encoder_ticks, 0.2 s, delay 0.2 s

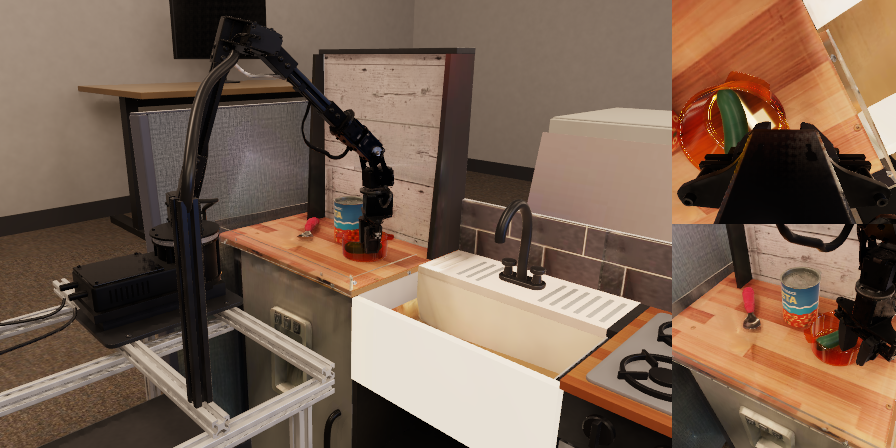R joints -14 19 25 0 46 15, 304 -72 36, 1 0 -100, -49 -87 0, 27. Camera -329 -728 346, 62 73 -29, 76 -65 0
1890,2262,2329,2050,2570,2220,27

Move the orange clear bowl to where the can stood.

1893,2278,2340,2049,2548,2230,0
